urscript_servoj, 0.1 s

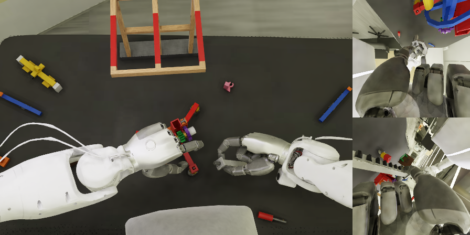R joints 96 -56 -42 101 -52 -7 27, 350 -80 128, -37 79 -49, -93 -30 23, 13, tips -45 -80 193, -43 -100 194, -28 -73 100, -8 -77 94, 10 -85 84. L joints 104 -57 -35 122 -104 -23 -6, 354 11 201, 15 -55 -82, 70 -52 48, 33, tips -51 71 195, -49 113 193, -28 77 99, -7 79 94, 11 85 83. Camera 170 35 1015, 32 1 -95, 2 -100 0
servoj([1.6766, -0.9825, -0.7257, 1.7681, -0.9078, -0.1149, 0.4765]) # right
rq_move(220) # right
set_thumb([-0.045, -0.080, 0.193]) # right
set_index([-0.043, -0.100, 0.194]) # right
set_middle([-0.028, -0.073, 0.100]) # right
set_ring([-0.008, -0.077, 0.094]) # right
set_little([0.010, -0.085, 0.084]) # right
servoj([1.8192, -1.0010, -0.6081, 2.1340, -1.8238, -0.3997, -0.1020]) # left
rq_move(166) # left
set_thumb([-0.051, 0.071, 0.195]) # left
set_index([-0.049, 0.113, 0.193]) # left
set_middle([-0.028, 0.077, 0.099]) # left
set_ring([-0.007, 0.079, 0.094]) # left
set_little([0.011, 0.085, 0.083]) # left

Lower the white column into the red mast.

servoj([1.5860, -0.9485, -0.6214, 1.7119, -0.8711, -0.0616, 0.5311]) # right
rq_move(255) # right
set_middle([-0.028, -0.073, 0.099]) # right
servoj([1.8412, -0.9247, -0.6191, 2.1177, -2.0154, -0.3976, -0.1218]) # left
rq_move(158) # left
